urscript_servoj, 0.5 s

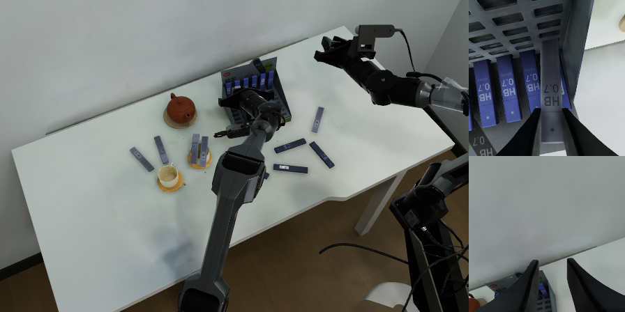R joints 35 72 -46 74 -32 -54, 401 -245 325, 97 -9 -24, -15 -96 -25, 26. L joints -36 142 -110 80 40 88, 527 -47 106, 88 -4 -48, 14 97 17, 17. Camera -250 365 1123, 48 -25 -84, -46 -89 0
servoj([0.6029, 1.2635, -0.7957, 1.2946, -0.5594, -0.9412]) # right
rq_move(189) # right
servoj([-0.6324, 2.4716, -1.9196, 1.3898, 0.7025, 1.5359]) # left
rq_move(212) # left

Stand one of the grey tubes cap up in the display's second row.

servoj([0.5536, 1.2642, -0.7609, 1.1872, -0.4683, -0.9649]) # right
rq_move(172) # right
servoj([-0.6011, 2.4810, -1.9694, 1.2297, 0.6719, 1.6430]) # left
rq_move(249) # left
